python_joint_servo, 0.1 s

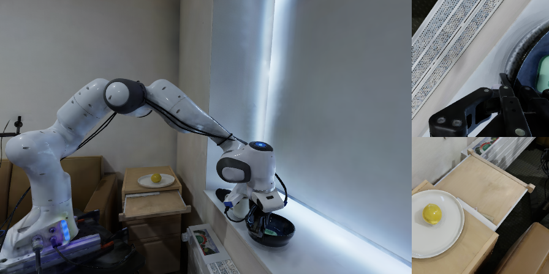R joints -51 46 -8 -87 26 137 11, 425 -594 135, 23 3 -97, 97 5 23, 8. Camera -225 -830 568, 79 59 -13, 60 -80 2
arm.servo_j([-0.889, 0.806, -0.132, -1.526, 0.448, 2.389, 0.199])
arm.gripper.move(0.008)

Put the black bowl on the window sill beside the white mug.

arm.servo_j([-0.902, 0.817, -0.122, -1.525, 0.461, 2.409, 0.181])
arm.gripper.move(0.000)
